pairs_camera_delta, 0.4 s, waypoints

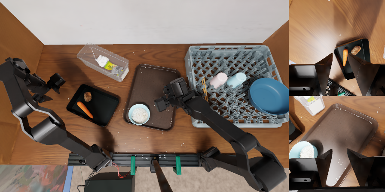R 119 7 730, -30 -12 95, 89 -38 24, 40. L -457 -2 693, 2 34 94, 69 -68 24, 39. Camera 798, -2 -35 -94

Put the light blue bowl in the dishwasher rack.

R: position x=-84 y=+54 z=-6 rotation rx=+4.3 ry=-11.4 rz=-2.9 grip=+1 | L: position x=+0 y=+0 z=+0 rotation rx=+0.1 ry=-0.1 rz=+0.0 grip=+1
